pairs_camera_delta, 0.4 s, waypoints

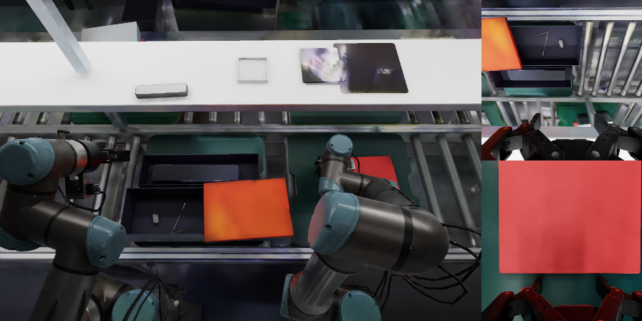R 312 91 1227, 2 45 89, 4 89 -45, 86. L -345 -14 811, 3 -5 100, -100 0 3, 88. Camera 1153, -2 -45 -89

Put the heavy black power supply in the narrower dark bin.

R: position x=+34 y=+1 z=+2 rotation rx=-0.1 ry=-0.1 rz=+0.0
